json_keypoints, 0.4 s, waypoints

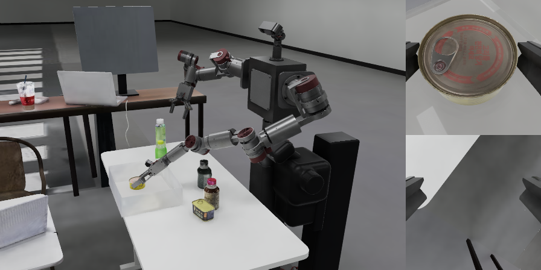R 320 -476 156, 32 -3 -95, 62 -75 23, 82. L 674 41 24, 65 -42 -64, -55 -84 -1, 80. Camera 939 1676 853, -32 -88 -34, -94 34 0
{"right": {"points": [281.8, -472.9, 269.5, 288.6, -438.3, 144.0, 352.0, -514.3, 167.7]}, "left": {"points": [596.1, 91.1, 101.1, 646.2, -0.7, 23.8, 701.0, 83.1, 24.6]}}

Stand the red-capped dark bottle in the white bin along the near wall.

{"right": {"points": [281.8, -472.9, 269.5, 288.6, -438.3, 144.0, 351.9, -514.3, 167.7]}, "left": {"points": [605.8, 89.5, 146.6, 654.2, -3.6, 69.1, 711.4, 81.5, 70.3]}}
